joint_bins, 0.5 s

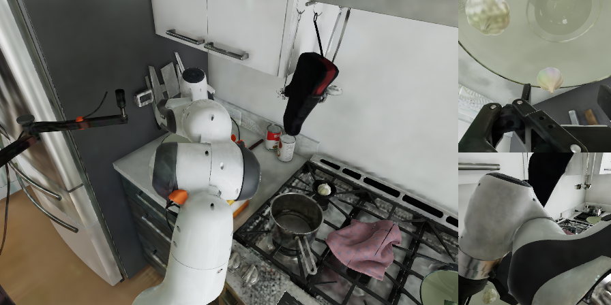R joints 23 23 29 -94 -14 145 1, 519 589 210, 30 41 -86, -81 59 0, 73. Camera -117 -214 892, 56 53 -63, 70 -72 2

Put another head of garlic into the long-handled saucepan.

134 137 126 141 125 125 128 212
